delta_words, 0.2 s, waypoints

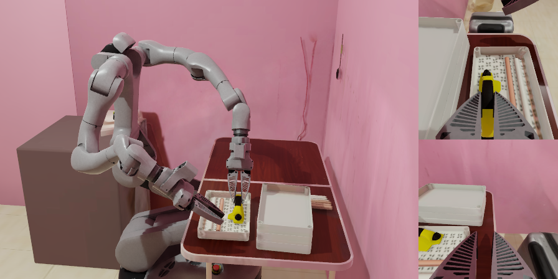R 32 724 1245, 81 58 -8, -10 1 -99, 31. L 109 778 1468, -5 87 -50, -99 0 11, 25. Camera 849, 0 34 94, 100 0 0

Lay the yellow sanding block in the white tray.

R up 1 tipaway 0 open 1 L left 1 down 4 tipaway 0 close 25
